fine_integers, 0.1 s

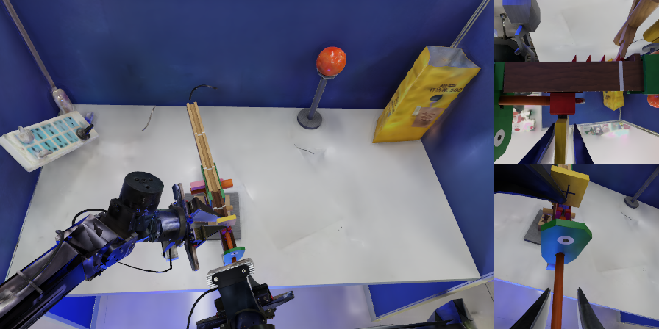R 152 -42 211, 81 4 -58, 22 -94 25, 23. L 257 -4 236, 21 -84 -49, 97 23 4, 13. Camera -2 9 853, 54 -10 -84, -6 -99 8
15185,-4219,21078,26492,4716,13754,2341,25716,-415,23642,13765,16956,-7600,1254

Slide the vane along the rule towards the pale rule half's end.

15577,-5248,23954,27764,4087,14285,3372,25716,-415,23754,13788,16961,-7580,0
